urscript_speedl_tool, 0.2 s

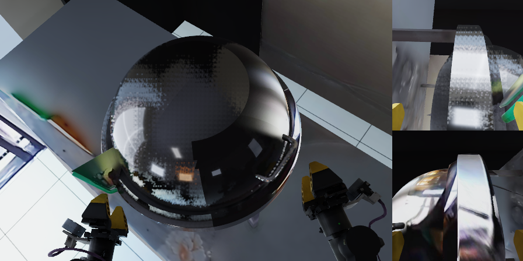R 160 742 237, -29 0 96, 1 100 0, 92. L -312 778 191, 7 6 100, -2 -100 6, 93. Camera 995, -12 89 43, 99 13 0

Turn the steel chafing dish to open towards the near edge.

speedl(in_tool([0.067, 0.002, 0.076, 0.00, -0.28, 0.02]), a=5) # right
rq_move(0) # right
speedl(in_tool([-0.045, -0.001, -0.039, 0.00, 0.32, 0.01]), a=5) # left
rq_move(1) # left
